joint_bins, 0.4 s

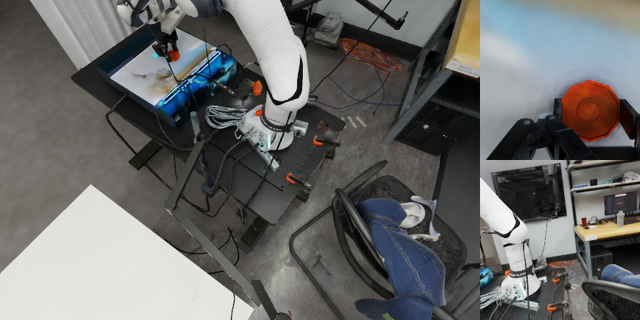R joints -144 29 -39 -113 17 123 -27, 559 -15 150, -20 -6 -98, -27 96 0, 60. Camera -252 569 977, 28 -37 -88, -80 -60 0

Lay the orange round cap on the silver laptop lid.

129 128 128 128 128 128 130 240
